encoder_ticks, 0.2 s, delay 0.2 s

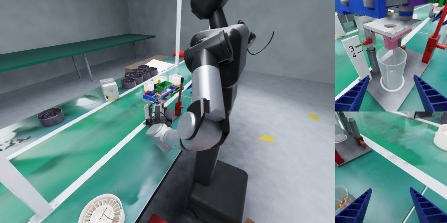R joints 29 -84 28 -110 -25 -26 -75, 236 -298 95, 63 59 -50, 69 -73 2, 72. L joints 21 54 -22 -105 -28 -34 40, 249 156 105, 54 -80 -25, -83 -56 0, 83. Camera -163 769 644, 41 -72 -56, -87 -50 0
2374,1097,2372,796,1762,1749,1199,72,2292,2661,1795,851,1727,1656,2508,83

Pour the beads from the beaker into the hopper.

2292,1197,2511,1025,1889,1498,1222,72,2292,2661,1795,851,1727,1656,2508,84
